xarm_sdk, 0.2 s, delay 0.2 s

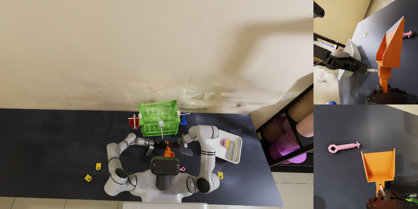R 305 -79 138, 2 43 -90, 6 90 44, 13. L 332 -47 78, 2 -89 -46, -39 42 -82, 15. Camera -126 14 1422, 54 2 -84, 3 -100 -1
right.set_servo_cartesian([305.4, -79.4, 138.3, 154.2, -0.4, 176.1])
right.set_gripper_position(174)
left.set_servo_cartesian([332.1, -46.5, 77.5, -119.3, -19.6, -167.9])
left.set_gripper_position(194)

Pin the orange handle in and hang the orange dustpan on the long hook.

right.set_servo_cartesian([301.1, -76.2, 130.4, 154.3, -0.4, 176.0])
right.set_gripper_position(0)
left.set_servo_cartesian([332.4, -46.0, 76.9, -119.2, -19.6, -167.9])
left.set_gripper_position(0)
